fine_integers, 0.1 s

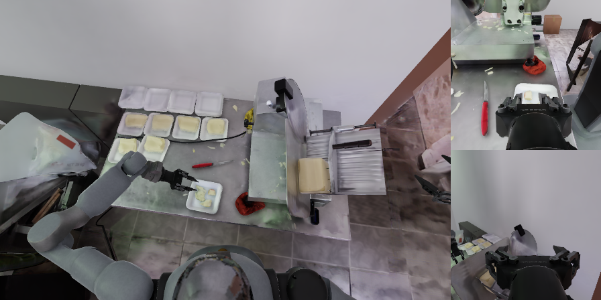R 293 -577 597, 84 48 -26, 50 -87 3, 102. L 396 105 120, -14 -78 -61, -99 17 1, 38. Camera 69 -23 1247, 41 -1 -91, -3 -100 0
29329,-57701,59727,-21968,-6187,-17051,10180,39611,10456,11971,15151,-17862,7324,3781

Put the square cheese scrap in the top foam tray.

29329,-57701,59727,-21968,-6187,-17051,10180,39993,10824,12481,15206,-17859,7458,3814
